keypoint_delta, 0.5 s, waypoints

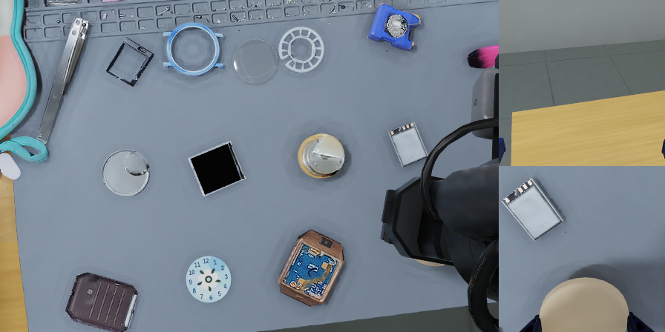R 198 668 -43, 0 100 1, 98 0 -18, 55. L -218 490 229, 13 29 95, 99 -4 -12, 103. Camera 703, 8 100 1, 100 -8 0

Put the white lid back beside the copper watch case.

R489517480510501495491501500
